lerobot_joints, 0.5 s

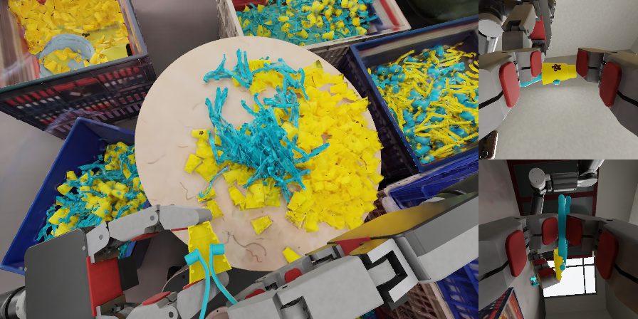R joints -55 106 -76 70 77 -113 19, 304 -1 422, -30 95 7, 14 -2 99, 11. L joints -91 -96 92 -73 -112 81 -71, 370 21 394, 22 -89 40, 97 24 0, 51. Camera 393 9 668, 27 -10 -96, -7 -99 9
{"right_j1.pos": -55.5, "right_j2.pos": 105.9, "right_j3.pos": -76.0, "right_j4.pos": 69.6, "right_j5.pos": 77.4, "right_j6.pos": -113.0, "right_j7.pos": 19.3, "right_grip.pos": 11, "left_j1.pos": -91.5, "left_j2.pos": -95.8, "left_j3.pos": 91.7, "left_j4.pos": -73.3, "left_j5.pos": -111.8, "left_j6.pos": 80.8, "left_j7.pos": -71.1, "left_grip.pos": 48}

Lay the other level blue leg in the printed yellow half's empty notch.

{"right_j1.pos": -55.6, "right_j2.pos": 105.9, "right_j3.pos": -76.0, "right_j4.pos": 69.6, "right_j5.pos": 77.3, "right_j6.pos": -113.1, "right_j7.pos": 19.5, "right_grip.pos": 19, "left_j1.pos": -91.4, "left_j2.pos": -95.6, "left_j3.pos": 91.8, "left_j4.pos": -73.8, "left_j5.pos": -111.9, "left_j6.pos": 80.9, "left_j7.pos": -71.5, "left_grip.pos": 48}
